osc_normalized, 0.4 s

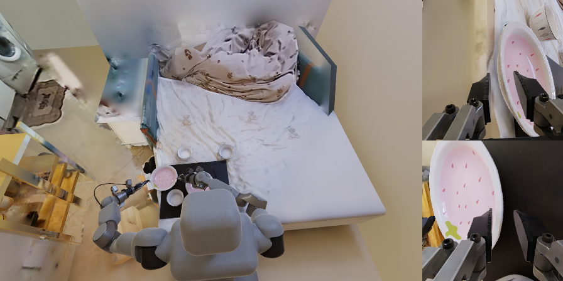R 494 215 58, 31 62 -73, -19 -71 -68, 25. L 501 444 51, 60 -62 -50, 0 -63 78, 24. Camera -83 -5 1455, 54 -3 -84, -9 -100 -2

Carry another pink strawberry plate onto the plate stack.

[0.045, 0.092, -0.105, 0.001, -0.001, -0.001, 0.50, 0.109, -0.115, -0.083, 0.000, 0.000, 0.000, 0.51]
